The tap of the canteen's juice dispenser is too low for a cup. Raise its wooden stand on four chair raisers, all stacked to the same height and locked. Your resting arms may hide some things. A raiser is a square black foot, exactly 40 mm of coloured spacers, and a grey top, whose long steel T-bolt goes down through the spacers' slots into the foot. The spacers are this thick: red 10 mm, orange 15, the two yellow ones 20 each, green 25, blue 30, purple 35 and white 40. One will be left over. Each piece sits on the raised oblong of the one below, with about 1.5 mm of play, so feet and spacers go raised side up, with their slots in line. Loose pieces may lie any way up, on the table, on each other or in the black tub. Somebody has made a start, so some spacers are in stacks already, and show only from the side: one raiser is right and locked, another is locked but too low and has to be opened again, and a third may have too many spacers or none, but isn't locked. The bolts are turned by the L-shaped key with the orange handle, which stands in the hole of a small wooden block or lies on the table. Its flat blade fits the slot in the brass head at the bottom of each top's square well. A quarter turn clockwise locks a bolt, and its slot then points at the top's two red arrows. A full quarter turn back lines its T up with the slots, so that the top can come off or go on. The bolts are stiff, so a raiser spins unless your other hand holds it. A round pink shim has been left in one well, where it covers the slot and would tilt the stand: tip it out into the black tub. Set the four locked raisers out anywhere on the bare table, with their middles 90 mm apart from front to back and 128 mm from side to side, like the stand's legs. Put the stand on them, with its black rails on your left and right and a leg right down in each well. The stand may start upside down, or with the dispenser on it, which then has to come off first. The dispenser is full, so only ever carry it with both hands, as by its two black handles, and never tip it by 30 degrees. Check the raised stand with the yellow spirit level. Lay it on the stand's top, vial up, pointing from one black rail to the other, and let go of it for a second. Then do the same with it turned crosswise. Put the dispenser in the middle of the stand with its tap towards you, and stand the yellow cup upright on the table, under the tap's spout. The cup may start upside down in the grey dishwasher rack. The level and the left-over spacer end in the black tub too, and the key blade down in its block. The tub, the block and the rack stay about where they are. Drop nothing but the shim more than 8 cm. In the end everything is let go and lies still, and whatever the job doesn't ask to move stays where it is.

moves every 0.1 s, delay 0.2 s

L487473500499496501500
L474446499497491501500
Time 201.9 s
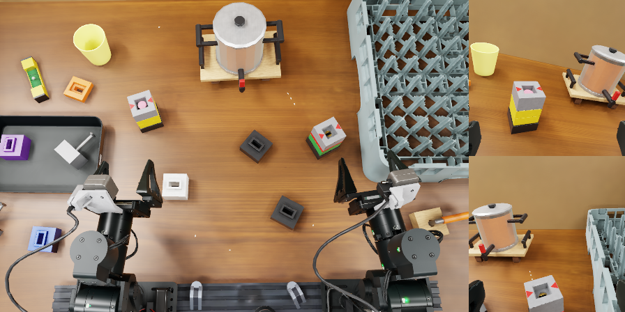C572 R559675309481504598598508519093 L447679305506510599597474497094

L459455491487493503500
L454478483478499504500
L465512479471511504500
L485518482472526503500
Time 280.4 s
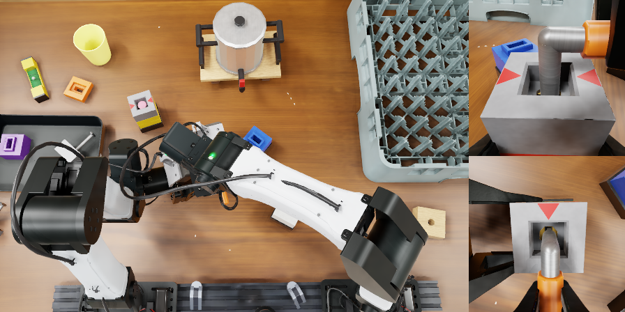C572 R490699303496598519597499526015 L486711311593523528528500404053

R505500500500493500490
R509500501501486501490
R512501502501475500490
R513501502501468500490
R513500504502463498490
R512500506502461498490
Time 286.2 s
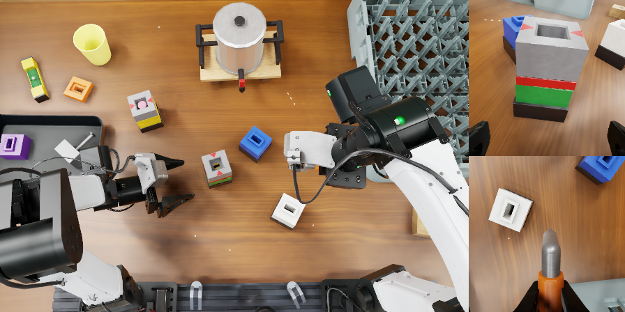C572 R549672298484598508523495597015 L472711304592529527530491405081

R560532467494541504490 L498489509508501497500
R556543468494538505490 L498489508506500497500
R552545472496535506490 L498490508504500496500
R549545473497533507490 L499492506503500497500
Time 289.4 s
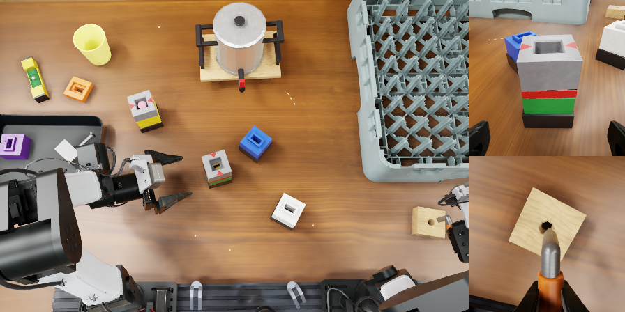C572 R608703276498598520598498521015 L472708306593524528529500404081

R495510498497517502490
R501506501498514500490
R502503501498509499490
R501502500498504499490
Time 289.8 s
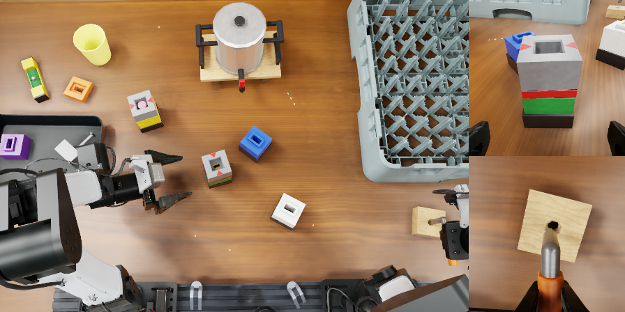C572 R606705276498598520600501503015 L472708306593524528529500404081

R499502499
hold
hold
hold
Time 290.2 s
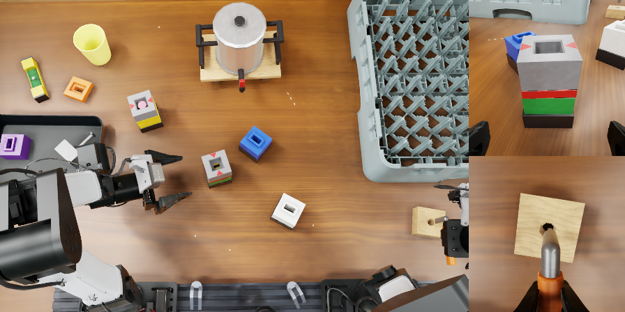C572 R606705276498598520600502499015 L472708306593524528529500404081

hold
hold
hold
hold
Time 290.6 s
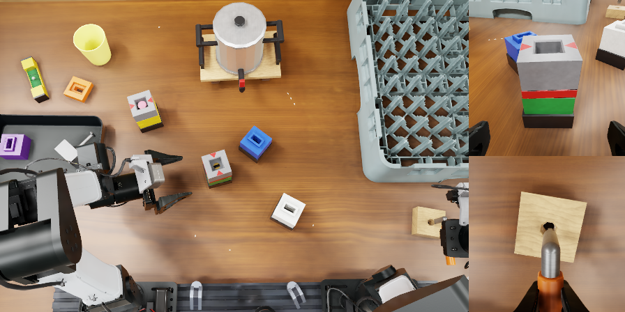C572 R606706276499598518600501500015 L472708306593524528529500404081

hold
R501502502502500497490
R503505504504499495490
R501504503503499496490
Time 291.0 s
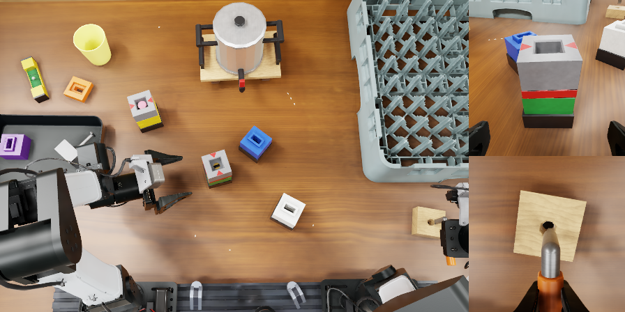C572 R607706276501598519600499501015 L472708306593524528529500404081

R499502501
hold
hold
hold
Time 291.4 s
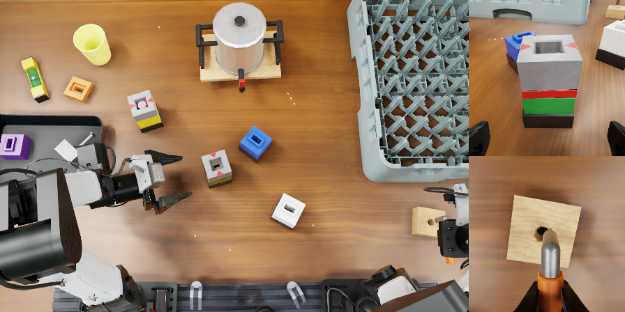C572 R607707277504598521600495501015 L472708306593524528529500404081

R498502500500500502490
R498504500499500503490
R497506499498500504490
R496508499497500505490
R496509499497500506490
R496510498497500506490
R498508499497500505490
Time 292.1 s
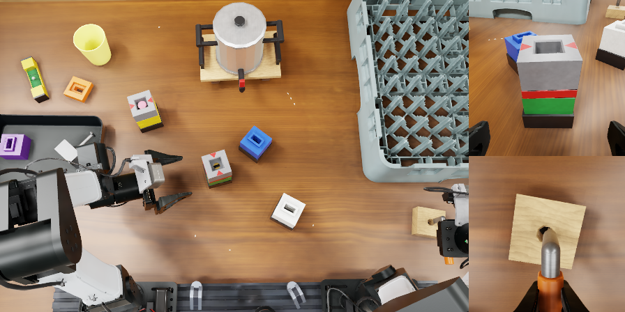C572 R606708277501598519600498502015 L472708306593524528529500404081

R500506500498500504490
R500504500498500503490
hold
hold
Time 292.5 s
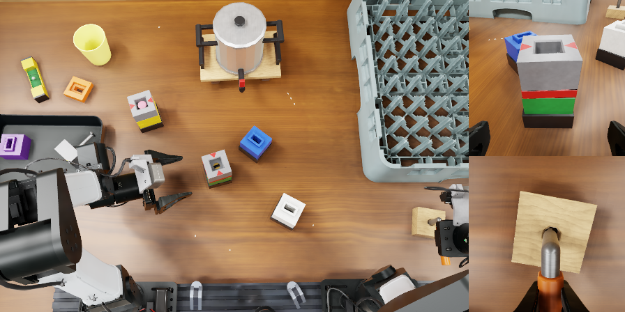C572 R606711276497599516600502502015 L472708306593524528529500404081

hold
hold
hold
R502498501
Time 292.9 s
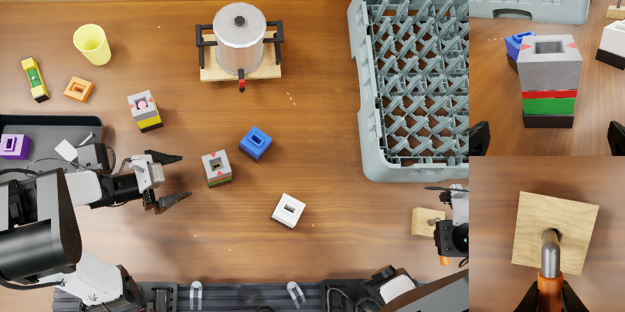C572 R605711276496599516600503502015 L472708306593524528529500404081

R502498501
R502498501
R502498502
R502498501
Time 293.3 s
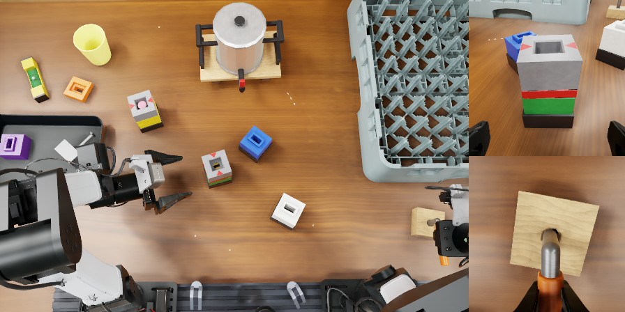C572 R606711276496599515600504502015 L472708306593524528529500404081

R502498501
R501499501
hold
hold
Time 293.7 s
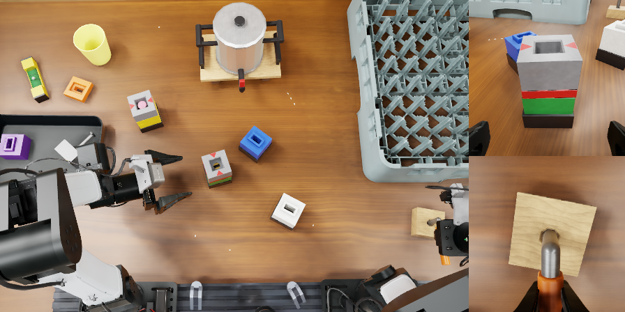C572 R606711276497599516600503502015 L472708306593524528529500404081

R498503499
R496507498
R496510497
R495513497501500500490
R494515496501500500490
R493515496
R494511496500500500490
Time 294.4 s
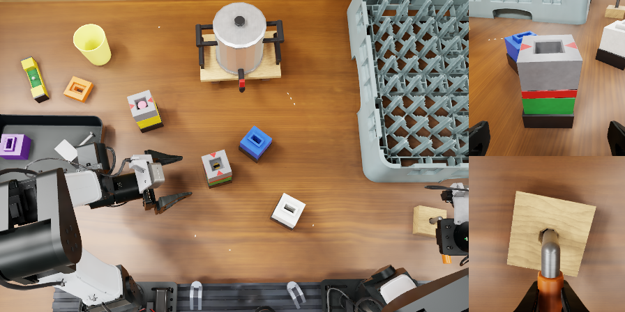C572 R607712277499598517600501502015 L472708306593524528529500404081

R496508497501500500490
R495507497
R495507497
R494507496
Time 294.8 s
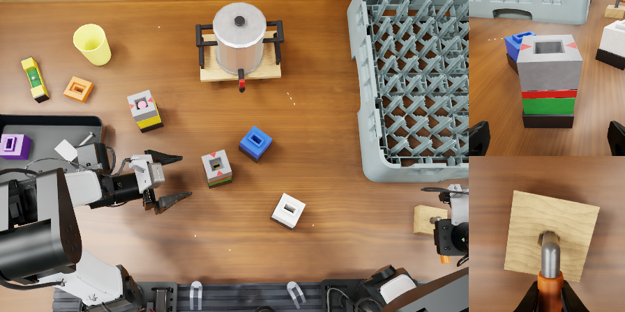C572 R608713277500598518600499502015 L472708306593524528529500404081

R494507496
R493507496
R493507496
R494504497
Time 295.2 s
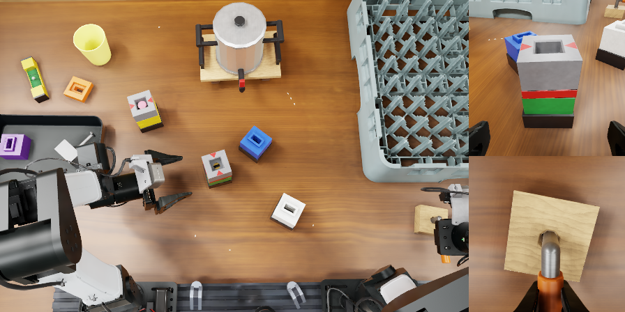C572 R607714277500598518600499502015 L472708306593524528529500404081

R496502498
R498501499
hold
hold
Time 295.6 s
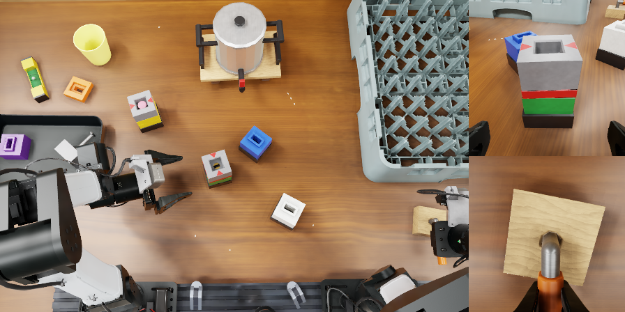C572 R606715277500598518600500502015 L472708306593524528529500404081

hold
R499500500500500500540 L507480506504501508511
R499500500500500500540 L513459512508502516511
R500500500500500500526 L519447514504501524506
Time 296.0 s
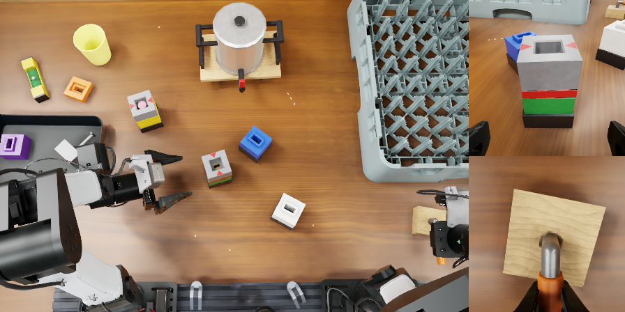C572 R606715277499598518600500502041 L472704307592528528528505404089

L521451513497499528500
R506483500501501498500 L519465511489495532500
R510467501503501496500 L516475510486493534500
R512459501503500495500 L512490510485492537500
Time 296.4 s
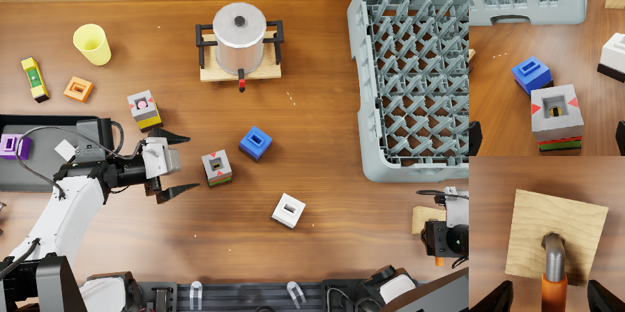C572 R605714276498598518600501502054 L481685309583552522521509403092

R513458502503500494500 L510501511486492538500
R504472498501499499500 L508518512487492540500
R500483496500499501500 L506530512488492541500
R502490498 L504534512490492541500
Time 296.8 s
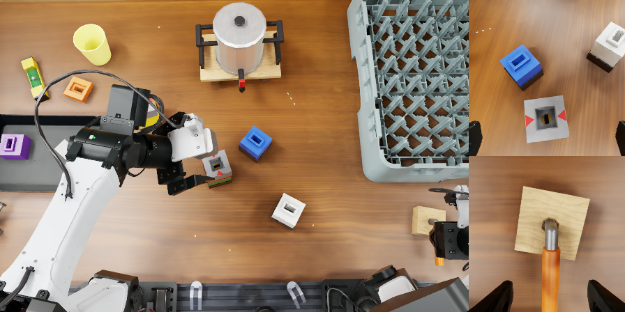C572 R605704274499598519600501501054 L487682309558581512520499402092

R505491501 L502530513493492541500
R507491503 L500524513495493537500
R507491503 L498520513497494533500
R507492503 L492515509499494527500
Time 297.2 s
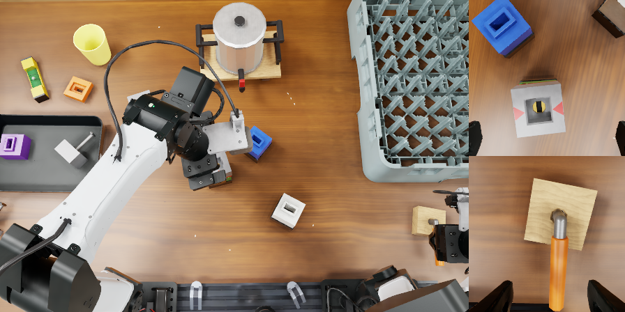C572 R604704273497598518600503502054 L490689310526596501523495403092

R507492503 L489511504500495522500
R505494502 L490507503501496514500
R503497501 L496505505502498509500
L499505504502500506500
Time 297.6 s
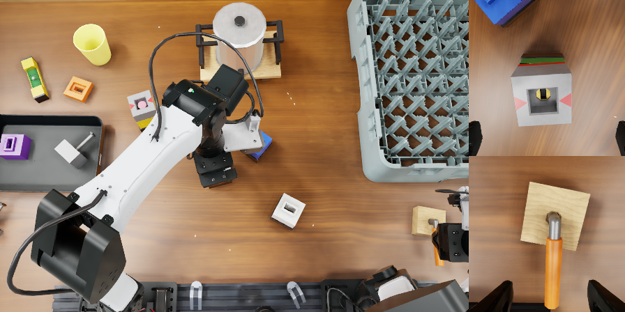C572 R606702274499598519600501502054 L488692311505600499529497404092

L501506503501501505500
L501506502500501504500
L502506502500501503500
L501505501
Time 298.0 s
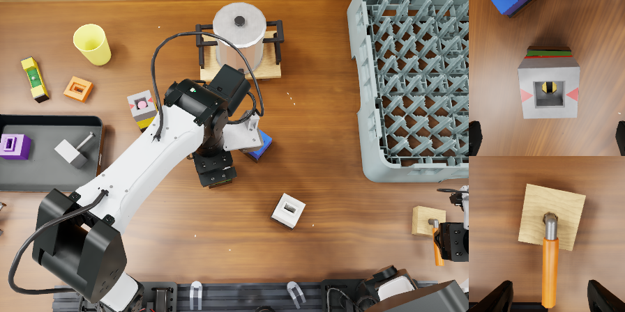C572 R606702274499598519600500502054 L487692311502600500530499405092

L501503501
hold
hold
hold
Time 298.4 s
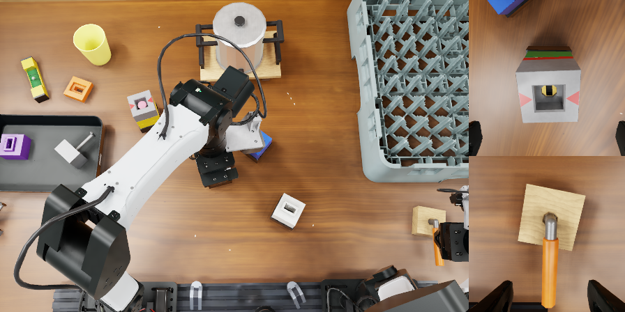C572 R606702274499598519600500502054 L487693311500600499530499405092

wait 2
L498517495498499501500
L495535490496498503500
L494546489495497503500
L494549488495496503500
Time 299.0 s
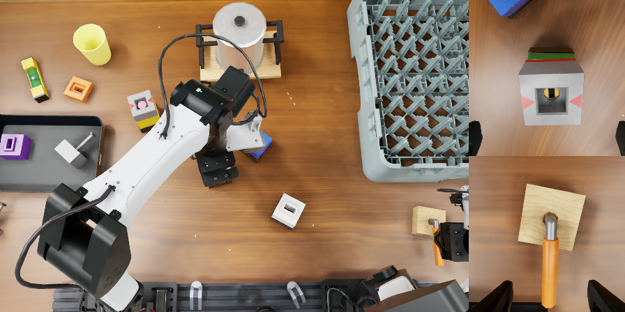C572 R606702274499598519600500502054 L488696312501600501530501405092

L497536494498497501500
L498526497
L499516499500499500500
L499513499
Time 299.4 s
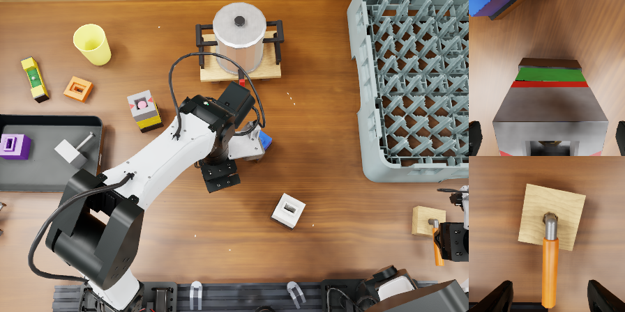C572 R606702274499598519600501502054 L488707312500600500533500406092

L497509496
L496509495
L496508495
L496507495
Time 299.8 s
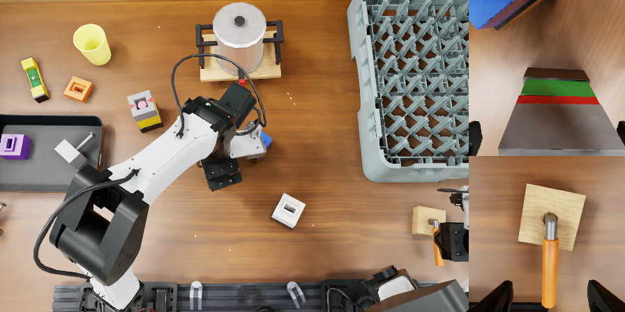C572 R606702274499598519600501502054 L489709313501600501533500406092

L496507495
L496506495
L496506494
L497504496
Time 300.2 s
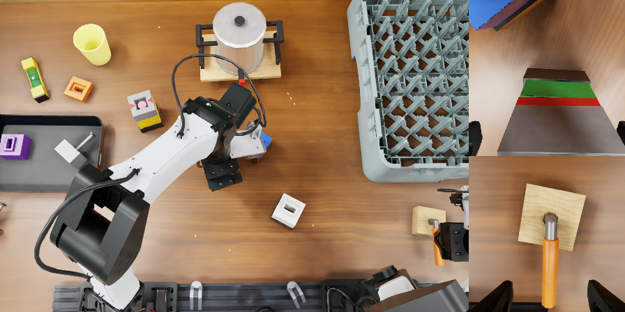C572 R606702274499598519600501502054 L489710313501600500533500406092

L499502498
hold
hold
L499500500501500500460
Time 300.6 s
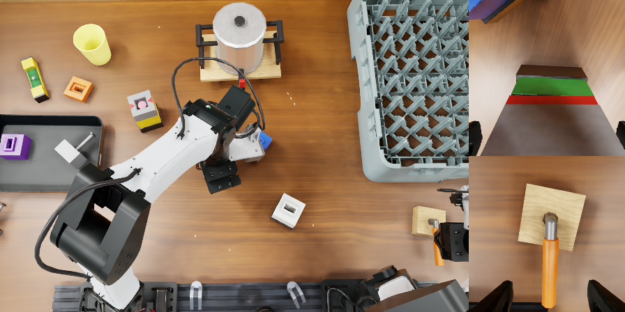C572 R606702274499598519600501502054 L488710312500600499533499406092

L499500500501500500460
L500500500500500500470
L500498501501500500489
L501498501501500499490
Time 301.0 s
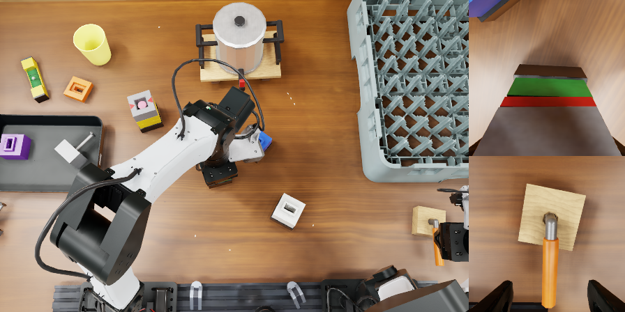C572 R606702274499598519600501502054 L488711312500600499533499406053

L501498501501500499490
L500498501501500500490
hold
L501498501
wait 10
L501496502501500498490
L502493503502500498490
L503488504502500498490
L503483505503500498490
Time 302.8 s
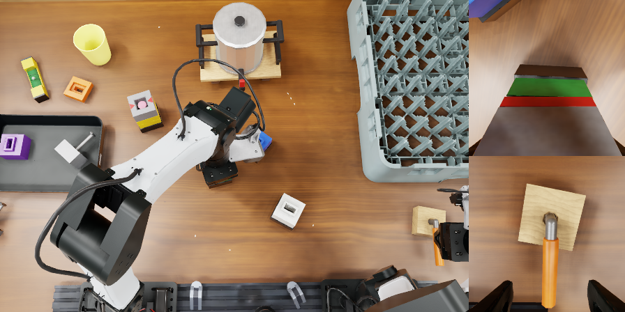C572 R606702274499598519600501502054 L488711312500600500533500406053

L504476506503500497490
L505469508503500497490
L506465508503500497490
L506465507503500497490
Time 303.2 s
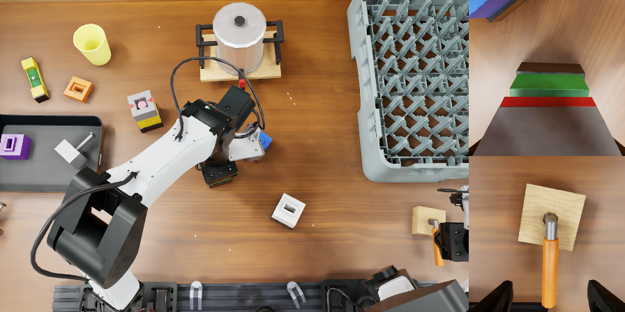C572 R606702274499598519600501502054 L488707312500600501534501406053

L505466506503500497490
L504467504503500497490
L503471503502501498490
L502474502
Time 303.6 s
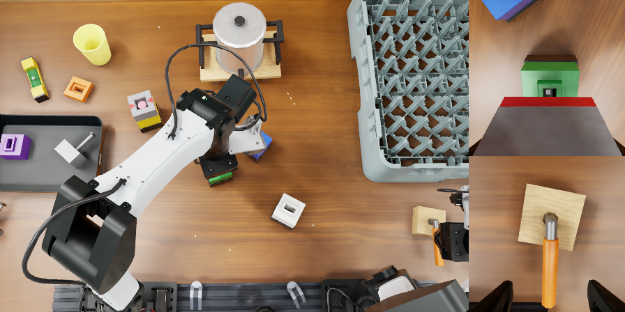C572 R606702274499598519600501502054 L488698313500600502534501406053

L502481501500501499490
L501486499499501499490
L501489500
L502491501
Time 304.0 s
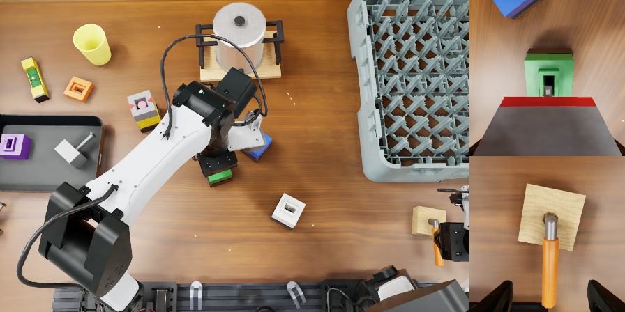C572 R606702274499598519600501502054 L488694312500600501534501406053

L503491502
L502491502
L502491502
L502493502
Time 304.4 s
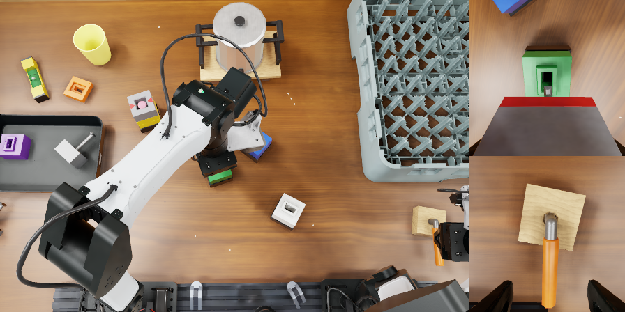C572 R606702274499598519600501502054 L488693312500600500534500406053

L502496501
L501497501
L501499500
hold
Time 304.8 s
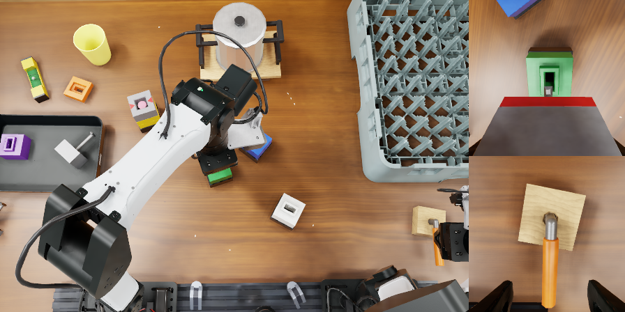C572 R606702274499598519600501502054 L488692312500600501534501406053

hold
hold
L511493509501508499490
L522487519502516499490
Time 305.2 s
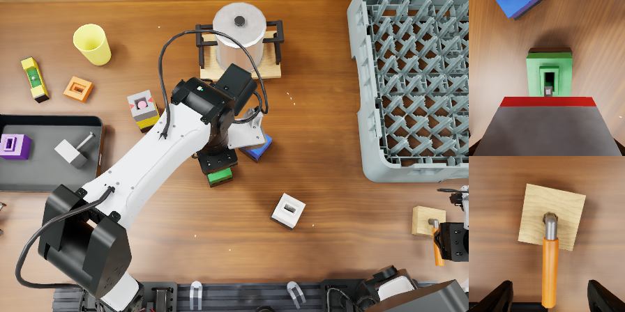C572 R606702274499598519600501502054 L488691313501600501533501405053

L530485524502527500490
L532493521499534503490
L528505515497539506490
L527512515497541505490
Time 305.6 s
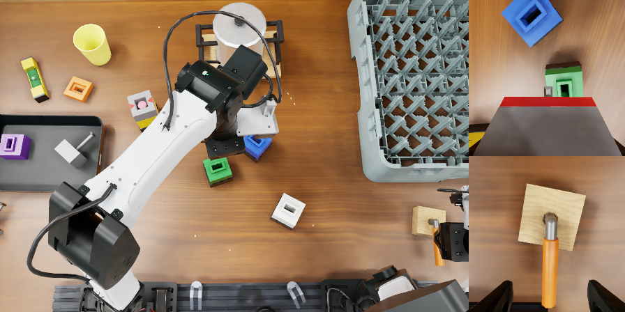C572 R606702274499598519600501502054 L496682319503600505513505401053

L526525515497542506490
L526536515497542506490
L523538513497539506490
L519536511497535505490
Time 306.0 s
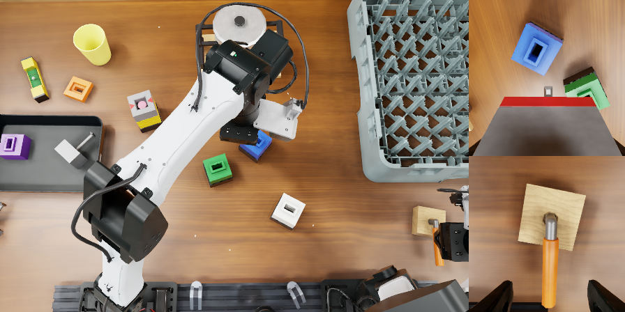C572 R606702274499598519600501502054 L504684325503600504473504404053

L514526510499528503490
L510519507499523503490
L507515503499515503490
L505515501499509503490
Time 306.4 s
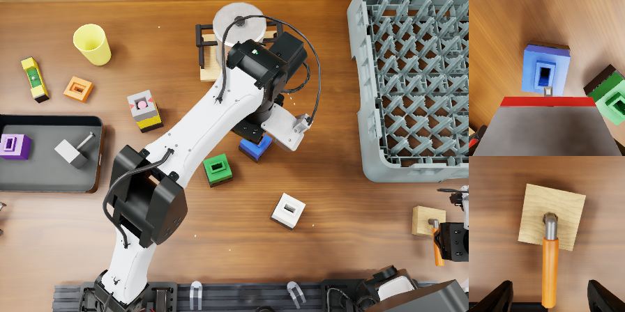C572 R606702274499598519600501502054 L509690328502600503444503417053

L502517499498505503490
L501517500498503503490
L501517500497502503490
L501517499497501504490
